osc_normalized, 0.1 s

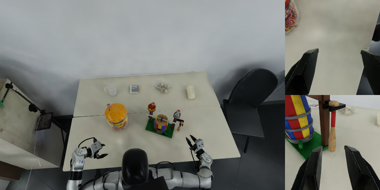R 245 -345 123, 91 39 -15, 39 -92 1, 27. L 188 208 135, 28 -72 -64, -93 -38 2, 56. Camera -106 -13 1159, 57 -3 -82, -5 -100 0

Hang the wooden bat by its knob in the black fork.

[0.001, 0.005, 0.001, 0.000, 0.000, 0.000, 0.33, 0.000, 0.000, 0.000, 0.000, 0.000, 0.000, -0.38]
